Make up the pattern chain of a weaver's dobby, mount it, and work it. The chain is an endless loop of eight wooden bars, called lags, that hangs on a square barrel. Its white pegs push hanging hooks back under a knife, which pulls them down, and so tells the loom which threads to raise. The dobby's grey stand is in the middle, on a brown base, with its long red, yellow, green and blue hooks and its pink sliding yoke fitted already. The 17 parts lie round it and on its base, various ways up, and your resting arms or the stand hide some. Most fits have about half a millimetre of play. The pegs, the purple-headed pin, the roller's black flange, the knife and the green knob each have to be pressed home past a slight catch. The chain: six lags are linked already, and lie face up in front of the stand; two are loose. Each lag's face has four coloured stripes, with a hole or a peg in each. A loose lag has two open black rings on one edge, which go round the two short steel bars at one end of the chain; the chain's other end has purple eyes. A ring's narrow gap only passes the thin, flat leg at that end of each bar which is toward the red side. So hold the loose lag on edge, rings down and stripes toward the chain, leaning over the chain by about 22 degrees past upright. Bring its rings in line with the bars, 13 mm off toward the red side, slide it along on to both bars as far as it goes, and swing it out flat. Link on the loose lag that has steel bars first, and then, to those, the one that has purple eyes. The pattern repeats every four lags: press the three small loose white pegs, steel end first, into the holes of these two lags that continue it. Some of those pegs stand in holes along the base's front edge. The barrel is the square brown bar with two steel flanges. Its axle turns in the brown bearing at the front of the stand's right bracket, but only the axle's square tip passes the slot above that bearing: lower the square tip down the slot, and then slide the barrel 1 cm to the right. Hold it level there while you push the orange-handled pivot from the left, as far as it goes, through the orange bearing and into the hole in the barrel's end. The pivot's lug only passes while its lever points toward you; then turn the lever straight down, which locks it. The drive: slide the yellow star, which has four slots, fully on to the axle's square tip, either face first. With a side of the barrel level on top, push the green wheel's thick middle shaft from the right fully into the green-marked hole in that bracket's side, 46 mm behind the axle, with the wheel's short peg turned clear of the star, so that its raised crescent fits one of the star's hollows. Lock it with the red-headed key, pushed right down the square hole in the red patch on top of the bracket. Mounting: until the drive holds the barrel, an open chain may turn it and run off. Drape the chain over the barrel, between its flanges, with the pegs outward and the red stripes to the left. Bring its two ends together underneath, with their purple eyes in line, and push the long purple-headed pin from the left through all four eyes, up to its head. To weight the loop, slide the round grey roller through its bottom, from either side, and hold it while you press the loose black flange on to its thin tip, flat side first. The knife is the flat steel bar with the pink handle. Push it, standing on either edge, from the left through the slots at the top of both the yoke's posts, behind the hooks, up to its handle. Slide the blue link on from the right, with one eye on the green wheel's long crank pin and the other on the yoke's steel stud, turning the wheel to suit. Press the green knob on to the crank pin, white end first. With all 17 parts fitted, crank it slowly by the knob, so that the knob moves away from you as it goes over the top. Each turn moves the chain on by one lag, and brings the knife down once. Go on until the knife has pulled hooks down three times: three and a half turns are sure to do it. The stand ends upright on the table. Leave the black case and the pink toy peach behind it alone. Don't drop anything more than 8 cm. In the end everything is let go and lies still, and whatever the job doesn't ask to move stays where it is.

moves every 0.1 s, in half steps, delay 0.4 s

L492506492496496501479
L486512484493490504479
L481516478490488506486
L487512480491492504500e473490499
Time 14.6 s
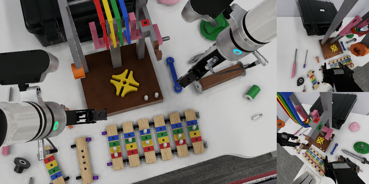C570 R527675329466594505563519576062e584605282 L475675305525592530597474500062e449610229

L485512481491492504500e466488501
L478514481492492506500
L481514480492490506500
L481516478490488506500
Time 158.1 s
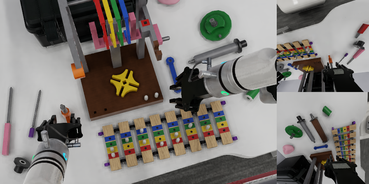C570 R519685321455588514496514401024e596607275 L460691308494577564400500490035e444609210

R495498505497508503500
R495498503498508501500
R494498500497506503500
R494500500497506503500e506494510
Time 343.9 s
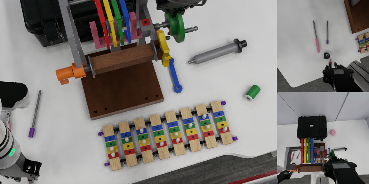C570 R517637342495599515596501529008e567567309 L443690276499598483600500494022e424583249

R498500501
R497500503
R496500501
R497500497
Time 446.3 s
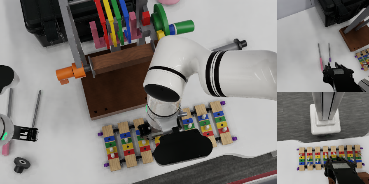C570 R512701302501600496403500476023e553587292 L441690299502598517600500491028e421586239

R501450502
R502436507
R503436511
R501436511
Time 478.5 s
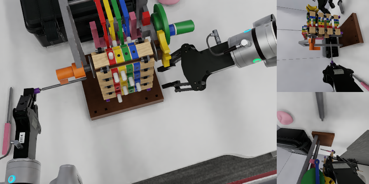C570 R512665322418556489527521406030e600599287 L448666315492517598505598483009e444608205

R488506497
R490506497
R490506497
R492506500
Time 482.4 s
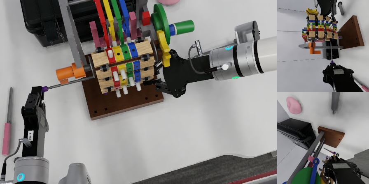C570 R503669323414550502525547416010e597605279 L452666316492517598504598483009e446609205

R499494504534502512491
R497494503534502512491e494512469
R498496501518502509491e499504487
R500496500512502508491
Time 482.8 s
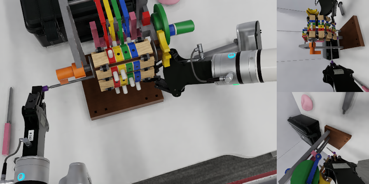C570 R503668325411544511523565427010e596608273 L452666316492517598505598483009e446609205

R500494500521502506491
R498494499521502508491
R499494498517500507491
R499492498515500506491
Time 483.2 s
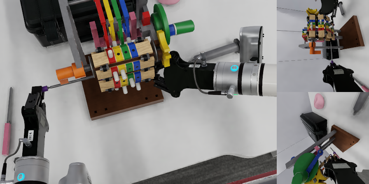C570 R502667326408535520517580442010e595610267 L452666316492517598505598483009e446609205

R496490499515500506491
R499494498513502506491
R498494499511500505491e503498505
R497492497511500505491e504498509
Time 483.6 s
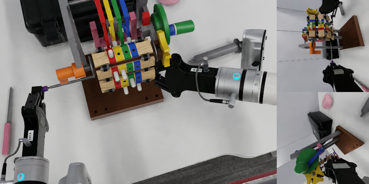C570 R503666326407528525514588455010e593611265 L452666316492517598505598483009e446609205

R501492502513500506491
R500492500513500506491
R496492499511500505491 Le492498508
R496492499507500504491 Le492498508
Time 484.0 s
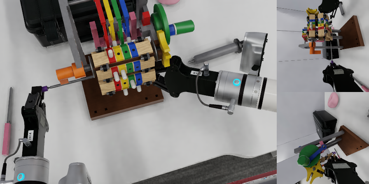C570 R502664325406522527511593464010e591611265 L452666316492517598505598483009e446609205

R498496499
R498496499
R498496501
R498498499
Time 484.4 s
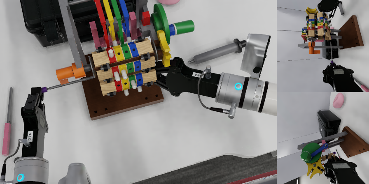C570 R503663325406517529508596472010e590611266 L451666316492518598505598483009e445609205

R498498499
R498496499
R498496501
hold
hold
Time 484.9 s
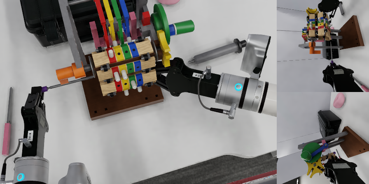C570 R503663325406516529508596472010e590611266 L452666316492517598505598483009e445608205

hold
hold
L504502501
L506502500
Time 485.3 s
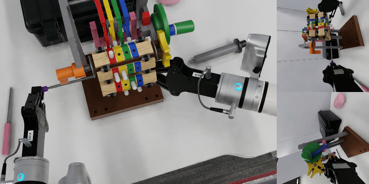C570 R503663326406516529508596473010e590611266 L452666316492517598505598483009e445609206

L508502500
L508502500
L506502500
L504502499
L506502502
L508502502
Re513498504 L508502502
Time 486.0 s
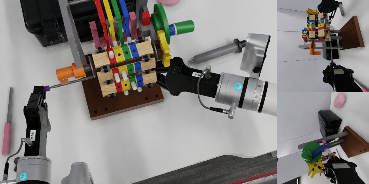C570 R502663326406516529508596473010e590611266 L453666316492517598505598483009e445609206

Re513496504 L504502499
R503502503 L502504499
L503504497
L502504499
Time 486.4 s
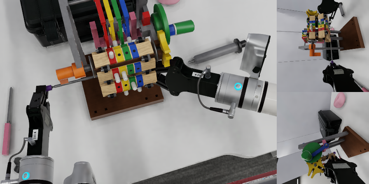C570 R502663325406516529507596472010e590611266 L454666317492517598505598483009e446609206

L504504501
L503502503
L503500503
L504500501
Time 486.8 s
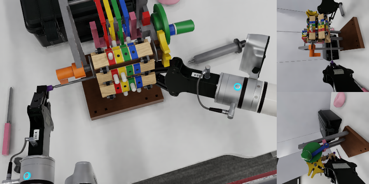C570 R502663325406516529507596472010e591611267 L454666317492517598505598483009e446609206

Re512496503 L504500499
Re513496504 L504502499
L503504497e496500507
L504504499e497500510
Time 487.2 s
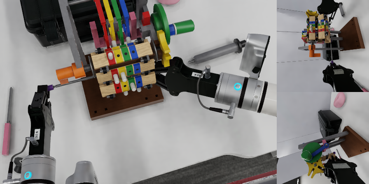C570 R502663326406516529507596472010e591611267 L455666317492517598504599483009e447609206

L506502502
L508502502
L510502503
L508502502
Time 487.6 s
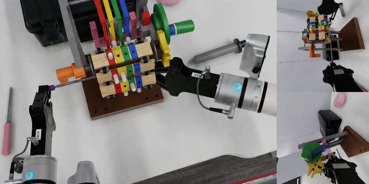C570 R502663325406516529507596472010e592610268 L455666317492517598505598483009e446609206

L505502504
L506502502
L506500500
R501500498e512496503 L504502499
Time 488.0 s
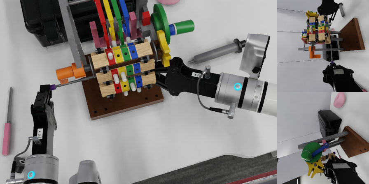C570 R502663326406516529507596472010e592610268 L456666317492517598505598483009e446609207

Re512496503 L504504499
L504504499
R499502502 L502504501
R499500502 L504502501
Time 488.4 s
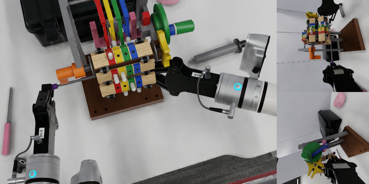C570 R502663325406516529507596472010e593610268 L456666317492517598504599483009e447610207

L503500503
L506500502e497500510
L508502502
L510500503
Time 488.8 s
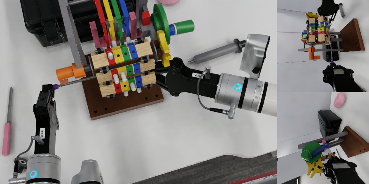C570 R502663325406516529508596473010e593610269 L457666317492517598505598483009e447610207

L508500500
L510502501
Re512496503 L510502501
Re511496505 L508502500
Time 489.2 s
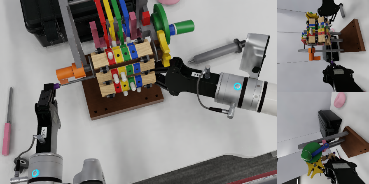C570 R502663326406516529508596473010e593610269 L457666318492517598505598483009e447610208

L508502500
L508502500
L510502501
L510502503
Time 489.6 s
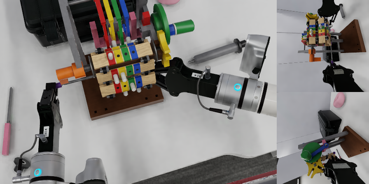C570 R502663325406516529507596472010e594609270 L458666318492517598504599483009e447610209

L510502503
L508502502
L506502500
L508502500
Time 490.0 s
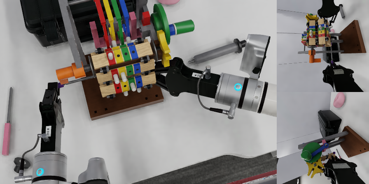C570 R502663325406516529507596472010e594609270 L459666318492517598504599483009e448610209

L508502502e499500512
L510502503e499500512
L508502502
L506502500
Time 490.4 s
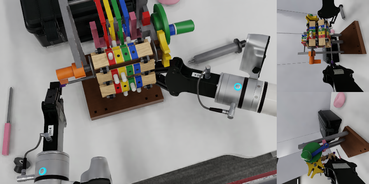C570 R502663325406516529507596472010e594609270 L460666319492517598504599483009e448610209

L508502500
L508502500
L508502502
L508502502
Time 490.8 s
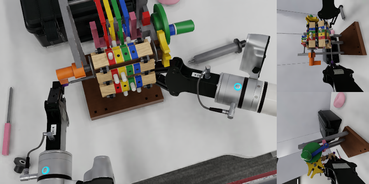C570 R502663326406516529508596472010e594609270 L461666319492517598505598483009e448610210

L510502503
L510502503
L510502503
L508502500
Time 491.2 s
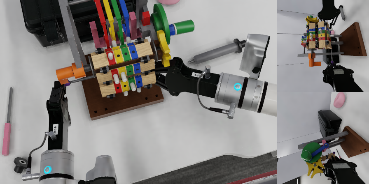C570 R502663326406516529508596472010e594609270 L462666319492517598505598483009e449611210

L506502500
L506502502e497500512
L508502502e499500512
L510502503
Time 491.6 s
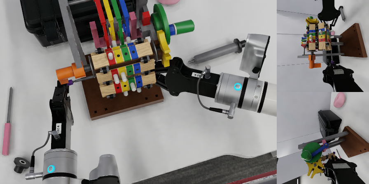C570 R502663326406516529508596472009e594609270 L464666320492517598505599483009e449611211

L506502502
L508502502
L510502501
L508502500
